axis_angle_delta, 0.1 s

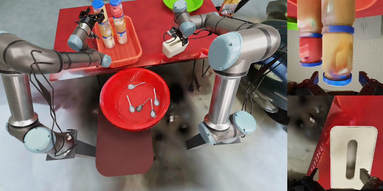R 656 -324 124, 12 -23 -97, 89 45 0, 88. L 767 236 339, 94 -33 0, 33 94 -1, 88. Camera -154 3 928, 44 -2 -90, -8 -100 -1

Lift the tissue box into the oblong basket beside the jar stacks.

right position: 0.0 0.0 0.0
left position: -0.2 0.0 0.3; rotation: -0.95 -0.30 0.06 0.1
